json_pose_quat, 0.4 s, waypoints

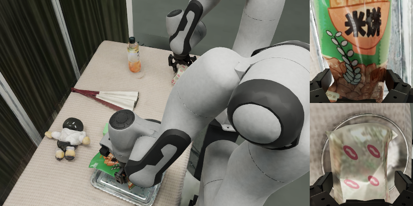R 254 -426 42, -23 2 -97, -97 6 23, 85. L 301 183 92, 0 0 -100, -20 -98 0, 74. Camera 93 534 987, 20 -59 -78, -95 -32 0
{"right": {"position": [0.254, -0.426, 0.042], "rotation": [0.077, 0.682, -0.723, -0.084], "gripper": 0.085}, "left": {"position": [0.301, 0.183, 0.092], "rotation": [0.001, -0.995, 0.101, 0.001], "gripper": 0.074}}

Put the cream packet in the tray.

{"right": {"position": [0.259, -0.427, 0.037], "rotation": [0.072, 0.682, -0.723, -0.079]}, "left": {"rotation": [0.001, -0.995, 0.097, -0.002]}}
